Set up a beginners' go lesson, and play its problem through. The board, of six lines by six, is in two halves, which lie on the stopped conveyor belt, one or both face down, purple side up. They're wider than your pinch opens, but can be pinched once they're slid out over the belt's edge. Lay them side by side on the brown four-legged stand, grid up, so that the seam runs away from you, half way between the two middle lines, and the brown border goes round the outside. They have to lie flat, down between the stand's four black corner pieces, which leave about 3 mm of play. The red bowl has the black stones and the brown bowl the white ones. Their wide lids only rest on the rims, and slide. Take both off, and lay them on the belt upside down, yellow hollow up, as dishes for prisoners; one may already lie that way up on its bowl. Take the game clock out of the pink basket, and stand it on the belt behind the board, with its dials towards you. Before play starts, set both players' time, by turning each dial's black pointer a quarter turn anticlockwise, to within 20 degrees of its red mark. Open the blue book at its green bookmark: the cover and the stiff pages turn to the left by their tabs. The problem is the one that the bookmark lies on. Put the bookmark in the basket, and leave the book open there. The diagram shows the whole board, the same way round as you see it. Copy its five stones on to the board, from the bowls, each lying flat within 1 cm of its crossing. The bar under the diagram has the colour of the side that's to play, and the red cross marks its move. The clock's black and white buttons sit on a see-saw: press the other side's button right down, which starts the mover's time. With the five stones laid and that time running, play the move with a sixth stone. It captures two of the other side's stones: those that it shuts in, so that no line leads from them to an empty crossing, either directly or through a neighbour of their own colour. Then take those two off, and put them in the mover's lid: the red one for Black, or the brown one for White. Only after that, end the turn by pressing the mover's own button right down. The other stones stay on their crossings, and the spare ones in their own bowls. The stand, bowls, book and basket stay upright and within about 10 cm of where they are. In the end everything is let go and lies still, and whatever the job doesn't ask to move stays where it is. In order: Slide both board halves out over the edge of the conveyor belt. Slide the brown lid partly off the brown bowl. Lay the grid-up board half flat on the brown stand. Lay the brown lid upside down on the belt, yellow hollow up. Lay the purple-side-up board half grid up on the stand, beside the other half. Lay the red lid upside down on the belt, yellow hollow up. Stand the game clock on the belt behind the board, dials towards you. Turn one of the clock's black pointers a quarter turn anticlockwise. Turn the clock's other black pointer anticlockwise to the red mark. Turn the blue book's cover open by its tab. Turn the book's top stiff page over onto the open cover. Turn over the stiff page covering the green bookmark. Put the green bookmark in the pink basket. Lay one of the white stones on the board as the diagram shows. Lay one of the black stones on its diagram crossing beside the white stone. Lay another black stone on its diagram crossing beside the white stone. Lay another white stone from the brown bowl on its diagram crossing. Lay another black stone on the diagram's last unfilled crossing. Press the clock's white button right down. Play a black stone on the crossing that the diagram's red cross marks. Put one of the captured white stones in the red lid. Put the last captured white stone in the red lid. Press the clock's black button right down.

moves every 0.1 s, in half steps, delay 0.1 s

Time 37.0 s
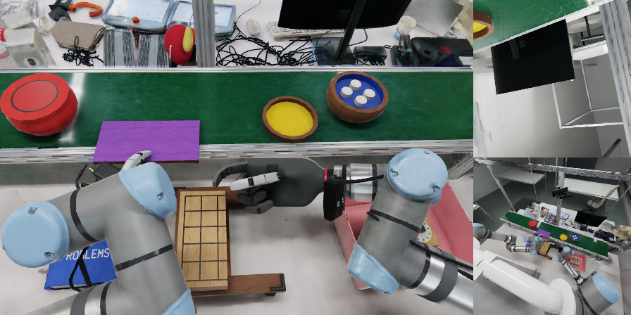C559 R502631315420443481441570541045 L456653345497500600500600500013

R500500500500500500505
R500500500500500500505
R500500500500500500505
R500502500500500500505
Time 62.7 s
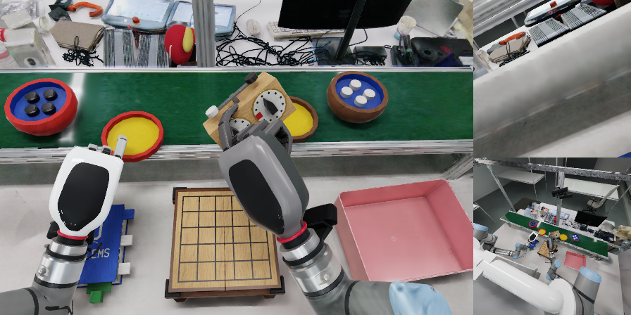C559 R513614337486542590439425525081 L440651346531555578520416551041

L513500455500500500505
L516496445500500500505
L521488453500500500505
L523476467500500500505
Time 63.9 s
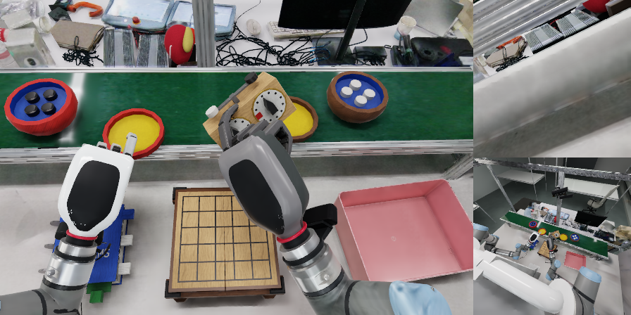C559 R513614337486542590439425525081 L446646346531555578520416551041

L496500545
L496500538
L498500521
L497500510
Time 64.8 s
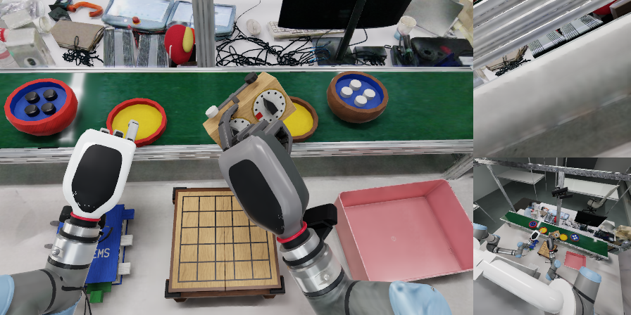C559 R513614337486542590439425525081 L445646353531555578520416551041

L503428472
L517410484495510497500
L531412491490520497500
L560418501477538493500
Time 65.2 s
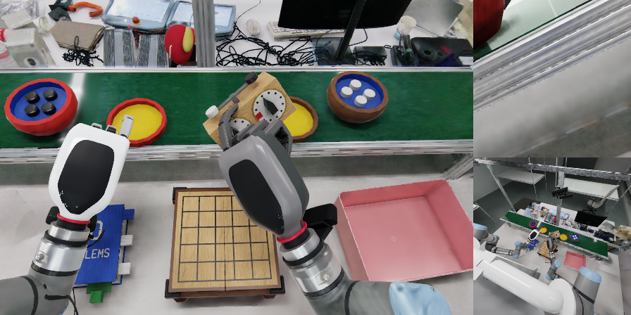C559 R513614337486542590439425525081 L447634348533556576522417552041

L578426505467548490500
L590430507451548482500
L590432507444542479500
L589430504432528475506
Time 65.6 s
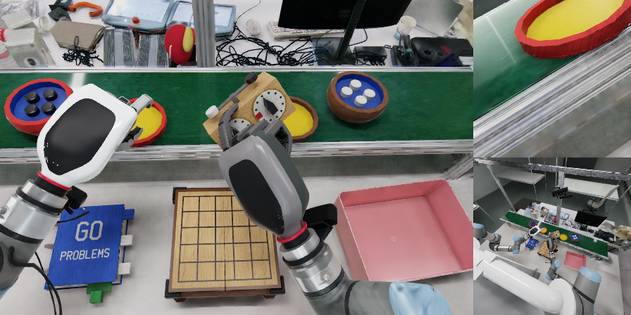C559 R513614337486542590439425525081 L461621349555568549532429563041

L587432505425518476506
L582438505416500476522
L577442507415490478522
L569446505414474479526
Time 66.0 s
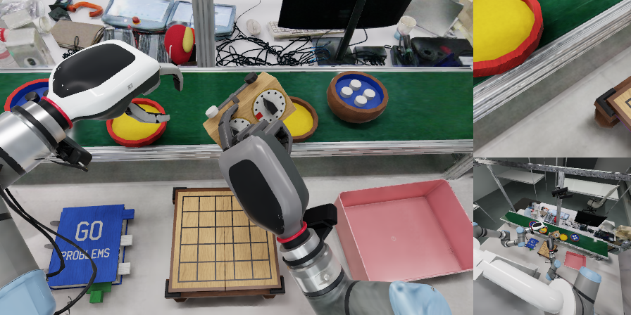C559 R513614337486542590439425525081 L476610350569572508529461587055

L564448505414464484520
L558454504418450490512
L552460504421444496506
L546466503430444501505
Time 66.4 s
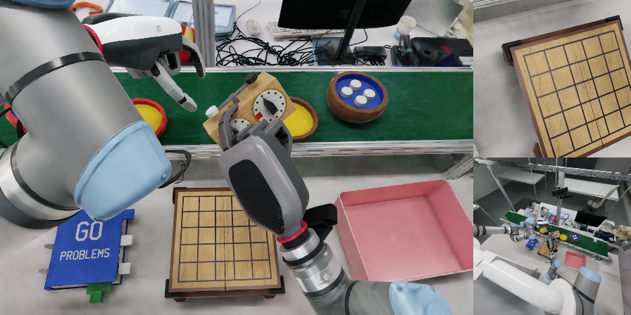C559 R513614337486542590439425525081 L487602351576564490504512599075

L538468504435448501505
L530474504453462499500
L519482503469474500500
L509490500487488500500
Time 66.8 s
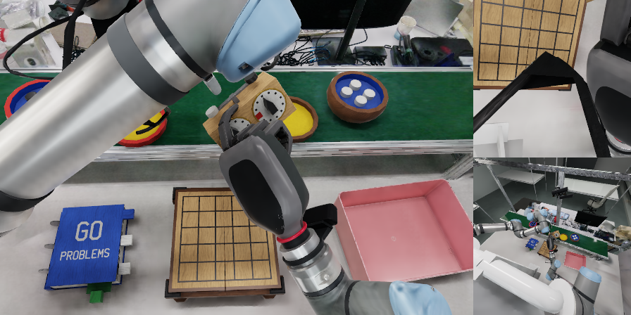C559 R513614337486542590439425525081 L493598352579560489475547585075

L504494500496496500500
L502496501
hold
hold
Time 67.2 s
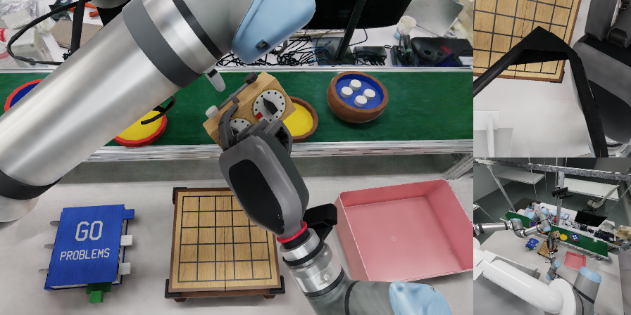C559 R513614337486542590439425525081 L494597351579560490473550582075

hold
L509508500
L520518496
L534528495500498500500
L544530493
L546528494
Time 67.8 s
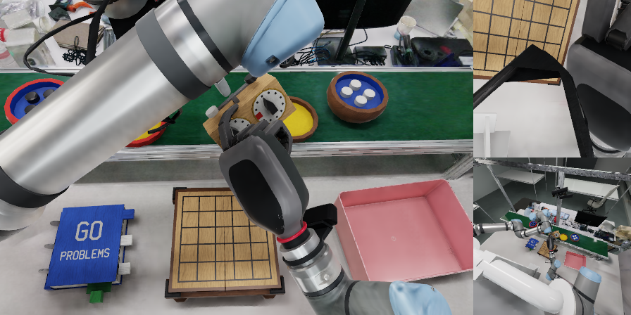C559 R513614337486542590439425525081 L497600351579560490472550582076

L541526494
L538524492
L538524492
L535522493
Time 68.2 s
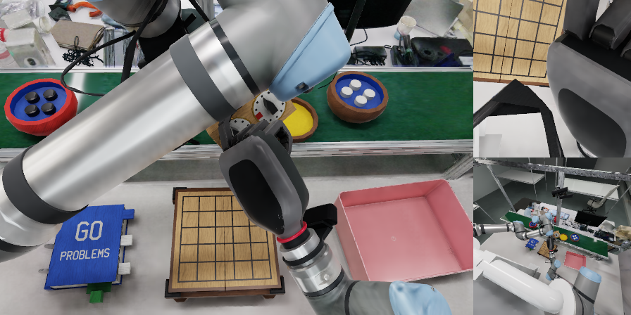C559 R513614337486542590439425525081 L504605351579560491472550582076

L531518496
L521510495500500500460
L513502496500500500460
L505498498502500501460
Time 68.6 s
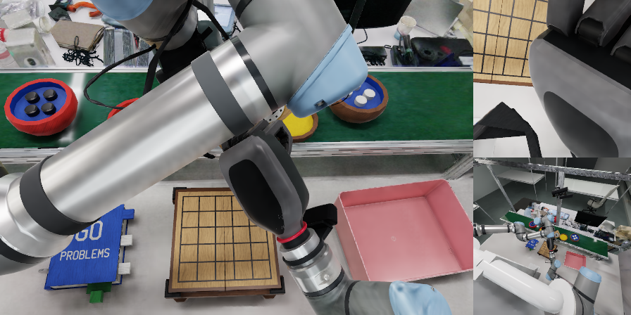C559 R513614337486542590439425525081 L508608350579560491472550582060

L505498498500500500460
L505498498501500498460
L504498497501500498460
L504498497
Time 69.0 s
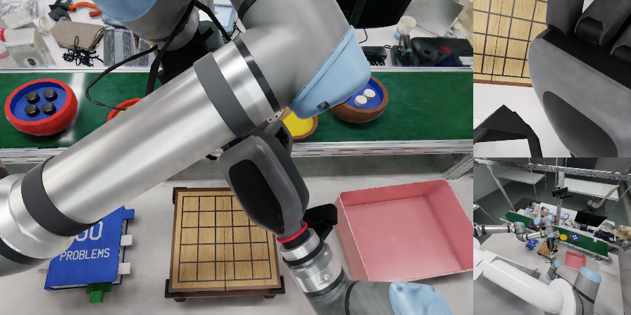C559 R513614337486542590439425525081 L508608350579560491471550582060

L505500498
L505500498
L504500497
L504500497
L504500497
L504500497
L504500497
R498500499500500500523 L504500497
R498500499500500500523 L504500497
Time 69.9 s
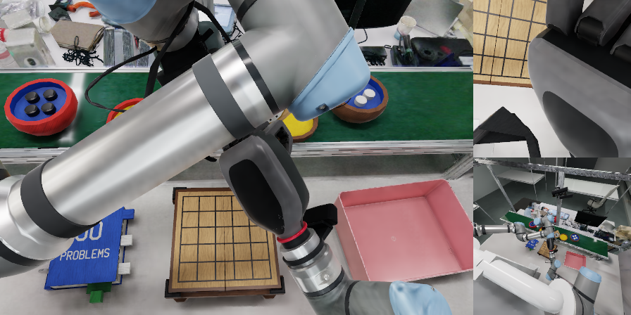C559 R513614337486542590439425525081 L508608350579560491471549582060

R498500499500500500519 L504500497
R498500499500500500506
R500500500500500500505
R500500500500500500505
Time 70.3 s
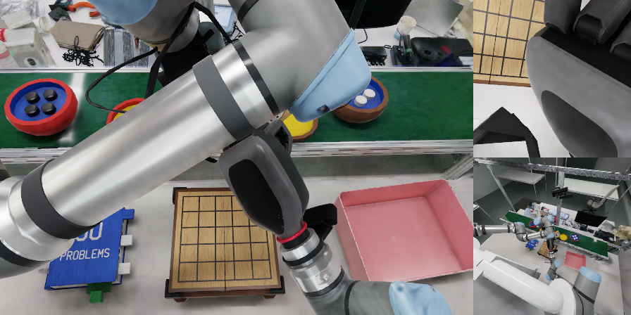C559 R513613337486542590439425525088 L509608350579560491472549582060

hold
R497496483
R497492465
R495482435
R496478418
R496478422
